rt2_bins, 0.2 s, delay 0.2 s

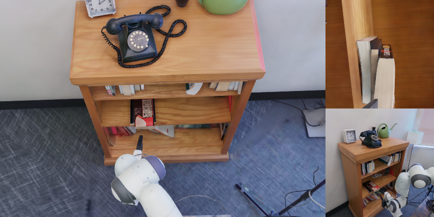R 585 199 86, 99 -14 -3, 2 -6 100, 84. Camera -211 91 2061, 45 0 -89, -1 -100 0

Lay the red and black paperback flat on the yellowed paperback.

1 128 128 128 128 128 128 0
